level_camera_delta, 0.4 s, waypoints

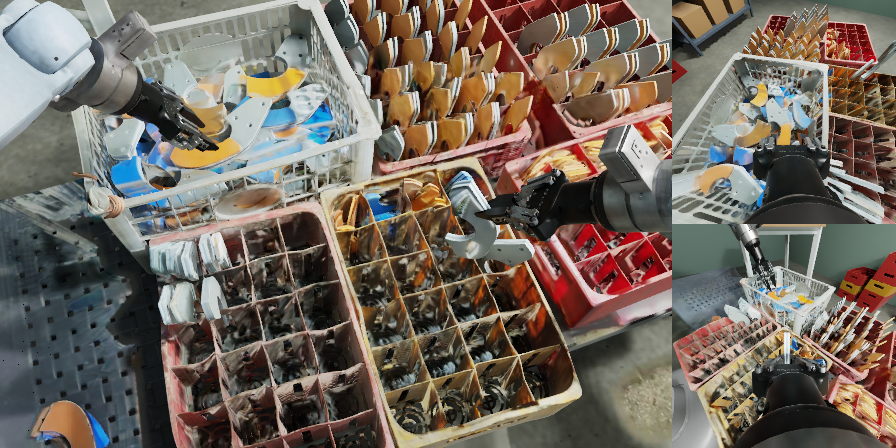R 198 700 393, -60 73 34, 49 0 87, 12. L -196 739 546, 41 88 25, 51 1 -86, 47. Camera 987, 0 88 47, 100 0 0

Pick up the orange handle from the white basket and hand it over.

R501551501500500500488 L517553511500498501501
